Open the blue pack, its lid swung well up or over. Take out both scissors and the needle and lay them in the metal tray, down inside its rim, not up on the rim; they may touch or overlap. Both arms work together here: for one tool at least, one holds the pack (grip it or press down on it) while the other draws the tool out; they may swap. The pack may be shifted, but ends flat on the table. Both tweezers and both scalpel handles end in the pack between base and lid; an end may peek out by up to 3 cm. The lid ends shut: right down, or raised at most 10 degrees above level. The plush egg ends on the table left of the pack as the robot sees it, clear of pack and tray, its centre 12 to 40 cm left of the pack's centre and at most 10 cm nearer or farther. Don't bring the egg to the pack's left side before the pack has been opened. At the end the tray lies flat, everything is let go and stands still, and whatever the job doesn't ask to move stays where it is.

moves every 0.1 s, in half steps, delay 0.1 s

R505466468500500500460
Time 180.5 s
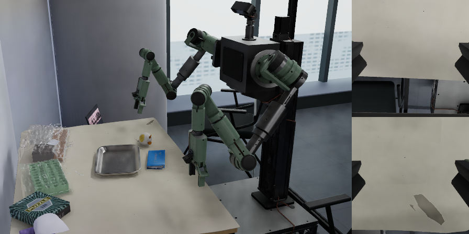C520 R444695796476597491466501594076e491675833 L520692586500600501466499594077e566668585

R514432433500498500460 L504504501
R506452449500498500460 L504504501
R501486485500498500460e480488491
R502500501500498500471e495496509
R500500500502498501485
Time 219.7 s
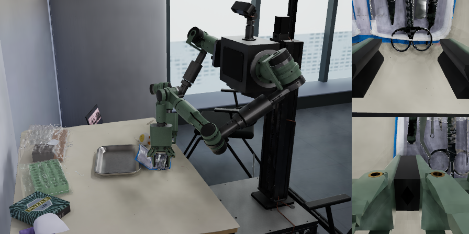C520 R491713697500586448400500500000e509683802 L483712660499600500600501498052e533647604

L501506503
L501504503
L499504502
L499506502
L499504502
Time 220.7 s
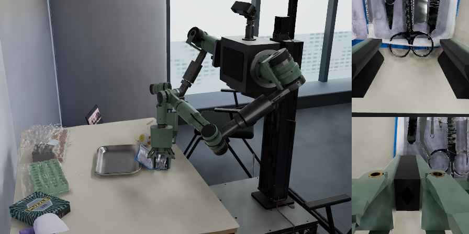C520 R491713697500586448400500500000e509683802 L483714660498600500600502498052e534648604

L500506500
L500504500
L500504500
L500504500
L500506500
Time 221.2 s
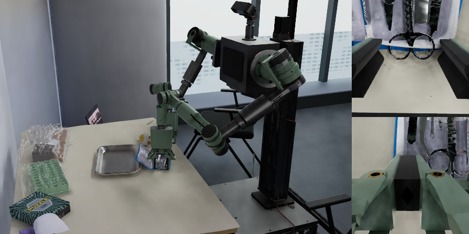C520 R491713697500586448400500500000e509683802 L483715661498600500600502498052e534649605

L500506500
L500506500
L500502500
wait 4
L499496502
L501494503
L502496501500500500495
L500498500500500500495
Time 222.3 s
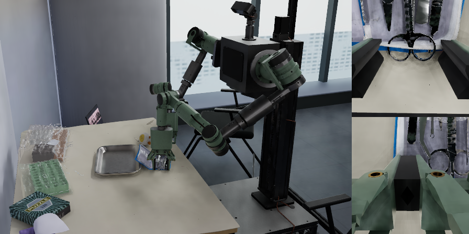C520 R491713697500586448400500500000e509683802 L483716660498600500600502498053e534649605

L500500500500500500495
L500500500500500500490
L500500500500500500490
L499500502500500500490
L497500501500500500490
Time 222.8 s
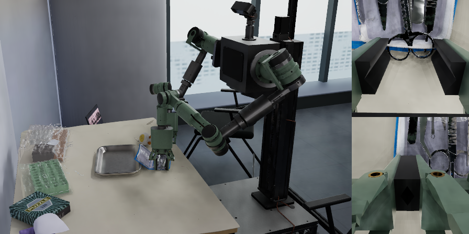C520 R491713697500586448400500500000e509683802 L484715661499600500600501497040e534649605

L500500500500500500495
L500500500500498500490
L500500500500498500495
L500500500500500500495
L500500500500500500495
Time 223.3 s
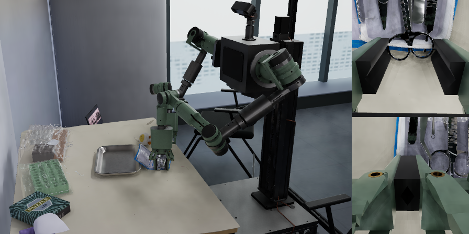C520 R491713697500586448400500500000e509683802 L484715661499600500600501497040e534649605

L499500502502500501505
hold
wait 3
L499494497
L500488494
L499482485
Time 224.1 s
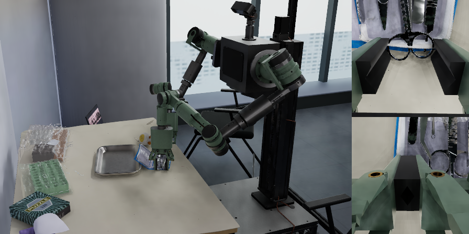C520 R491713697500586448400500500000e509683802 L484715661499600500600501497040e534648604

L501478479
L500466470
L499456468
L498446470
L499438474
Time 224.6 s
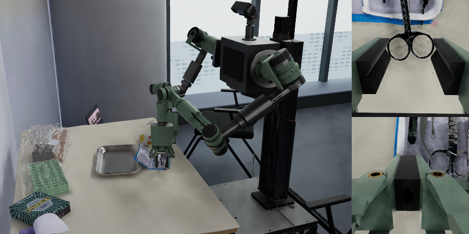C520 R491713697500586448400500500000e509683802 L484706653499600500600501498040e533645599

L498440482
L500446489
L499424496
L498400499
L497436501
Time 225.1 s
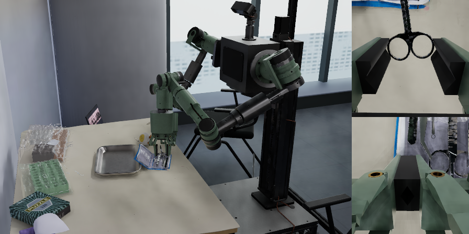C520 R491713697500586448400500500000e509683802 L484687650500600500600500498040e529638597

L497482501
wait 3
L497502503e499498504
L483506513502498501500e494496511
L463512525504496499500e489490519
L445518535506496500500e483486530
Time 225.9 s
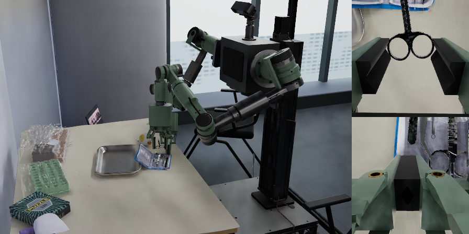C520 R491713697500586448400500500000e509683802 L480686653499600502600501499040e526634600

L428522540508496503500e480482537
L416526538508494503500e479478541
L407526534505492504500e477474547
L399526527504492508500e478472549
L396526517502492511500e480472548
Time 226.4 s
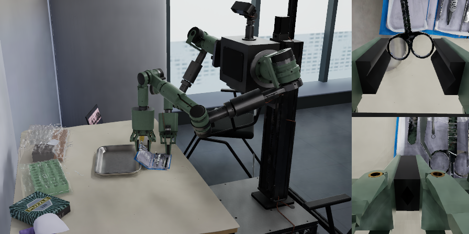C520 R491713697500586448400500500000e509683802 L457693662495600508600504505040e521628610

L398526505502492513500e483474547
L403522497500494513500e485474548
L411516487497494514500e485472546
L423510483495494513500e489476541
L437506479496496511500e491480535
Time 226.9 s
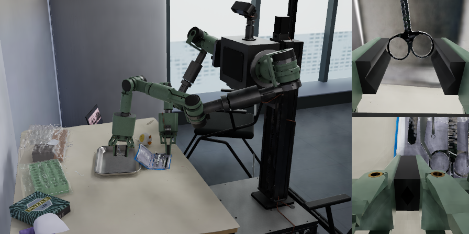C520 R491713697500586448400500500000e509683802 L433699659483598506598516511040e517622621

L452502485497496509500e494484528
L472500488496498505500e496488518
L491500497e497494508
hold
hold
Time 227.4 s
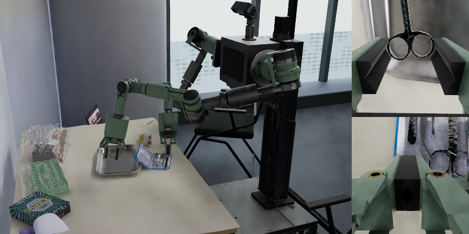C520 R491713697500586448400500500000e509683802 L427699657479598503597520512040e516621626

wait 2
L499530502e503510510
L499588502e510532531
L500598500e512534536
L506556500e508520520
L504514501
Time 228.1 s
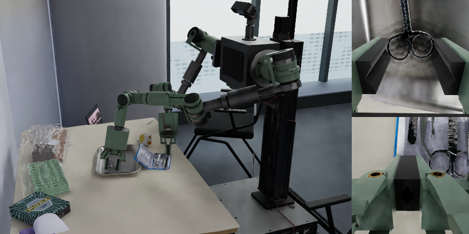C520 R491713697500586448400500500000e509683802 L426714656479598503597520512040e517624630

hold
hold
hold
L500500500500500500515
L500500500500500500515
L500500500500500500512
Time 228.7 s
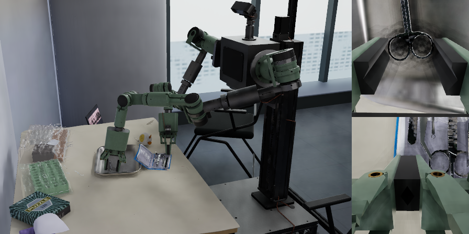C520 R491713697500586448400500500000e509683802 L426714656479598502597521512050e518625631

hold
hold
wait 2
L502474501
L503450499
L504432501502500501495
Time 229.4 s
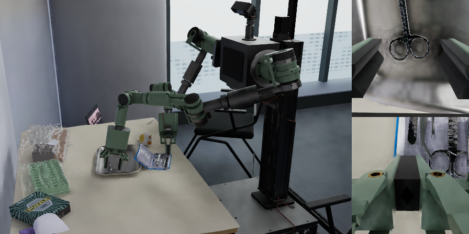C520 R491713697500586448400500500000e509683802 L427709658479598503597521511053e517623629

L504420495500500500495
L503416497500500500495
L503416499500500500490
L503428497500500500490
L501436498500500500490
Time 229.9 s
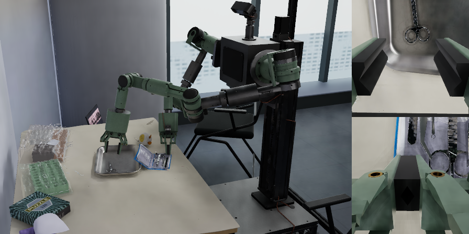C520 R491713697500586448400500500000e509683802 L428689657479598503597520511037e515617622

L501464498500500500490
L500488500500500500490e497486490
L497496501500500500490e498490493
L498500499500500500490
L500500500500500500490
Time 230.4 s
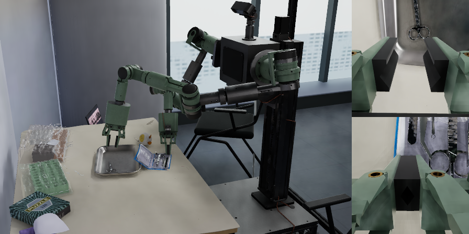C520 R491713697500586448400500500000e509683802 L428684657480598503597520511021e514612621

L500500500500500500490
L500500500500500500495
hold
hold
hold
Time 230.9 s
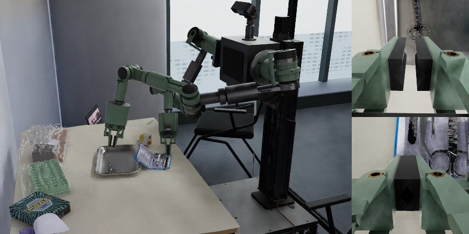C520 R491713697500586448400500500000e509683802 L428684657479598503597520511009e514613620

hold
L508504503e502506494
L528512510501502496500e505516485
L555522518501504492500e509528476
L584534522500506489500e513538469
L604538523498506487500e518548462
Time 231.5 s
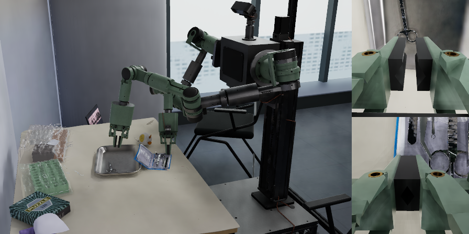C520 R491713697500586448400500500000e509683802 L438687661483599505598516509009e516618616

L620538516497508484500e523550460
L629536509497508484500e526552456
L628532500496508488500e529552455
L621526495495508490500e530548460
L606522490495506490500e528540465
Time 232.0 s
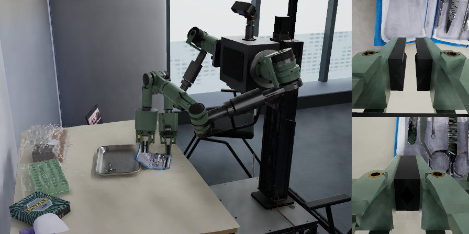C520 R491713697500586448400500500000e509683802 L471695664496600502600504503009e522629606

L581516489496506492500e522530474
L548508492e515518482
L518504496e507508492
L505500498
L501500498
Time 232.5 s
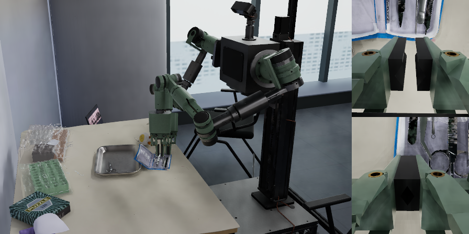C520 R491713697500586448400500500000e509683802 L482697662499600501600501500009e526635602

hold
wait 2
L500512500
L502524501
L504526499
L503524499
